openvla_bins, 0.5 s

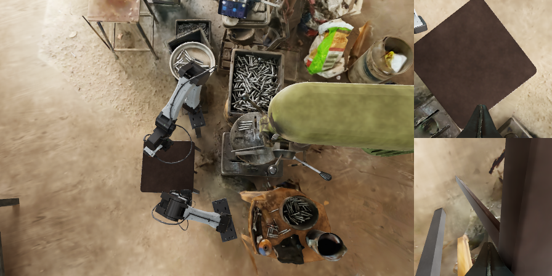R -121 353 1513, 4 -6 100, 1 -100 -6, 0. L -241 54 1246, -26 49 83, -78 -61 12, 0. Camera 1666, 0 -19 -98

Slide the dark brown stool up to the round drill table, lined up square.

130 130 128 123 126 125 0 128 128 128 128 128 128 0
